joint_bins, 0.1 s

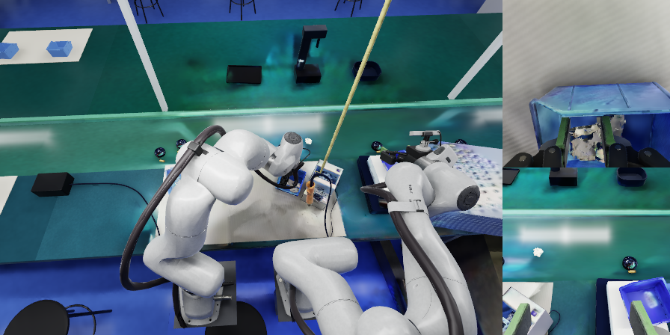R joints 3 -57 -57 -152 -1 154 -53, 352 -546 390, 84 1 -55, 1 -100 0, 86. L joints -28 27 -14 -121 8 146 -110, 422 -194 42, -2 -2 -100, 89 -45 -1, 28. Camera -178 6 1176, 52 -3 -85, -6 -100 0

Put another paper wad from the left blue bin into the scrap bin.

128 128 128 128 128 128 128 255 128 128 128 128 128 128 128 131
